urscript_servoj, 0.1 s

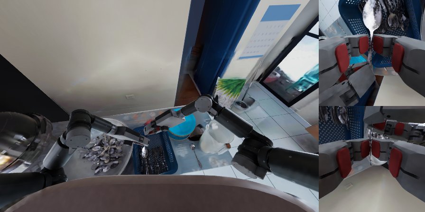R joints -57 106 -135 68 47 -69 29, 391 87 277, -6 72 -69, -23 66 72, 12. L joints -100 -94 143 -120 -18 102 133, 334 88 244, 9 -48 -88, 31 85 -43, 11. Torso joints 269. Base. Head 0 50. Camera 78 0 933, 63 0 -77, 0 -100 0
servoj([-1.0007, 1.8536, -2.3628, 1.1801, 0.8149, -1.2009, 0.5148]) # right
rq_move(226) # right
servoj([-1.7475, -1.6395, 2.4878, -2.0922, -0.3132, 1.7772, 2.3183]) # left
rq_move(229) # left
set_torso([0.269])
set_base([0.000, 0.000, 0.0000])
set_head([0.0001, 0.8781])

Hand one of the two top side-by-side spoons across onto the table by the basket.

servoj([-1.0007, 1.8560, -2.3630, 1.1738, 0.8150, -1.1978, 0.5114]) # right
rq_move(223) # right
rq_move(230) # left
set_base([0.000, 0.000, 0.0005])
